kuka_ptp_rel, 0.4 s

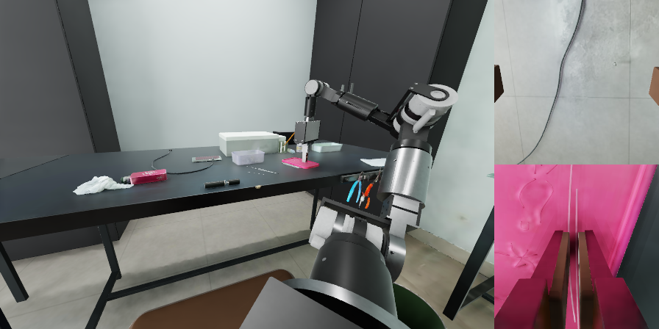R joints 97 45 -83 -70 131 116 -1, 285 -774 17, 0 0 -100, -17 -99 0, 4. L joints -44 39 4 -116 -113 100 -24, 492 470 -85, 28 4 -96, -64 -74 -21, 74. Torso joints 135. Base. Head -56 17. Camera 96 -35 208, 53 -79 -29, -83 -56 0

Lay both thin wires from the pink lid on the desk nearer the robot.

R: PTP_REL {A1 -0.45, A2 1.05, A3 0.47, A4 1.59, A5 0.68, A6 1.25, A7 -0.28}
R: GRIP(0.0)
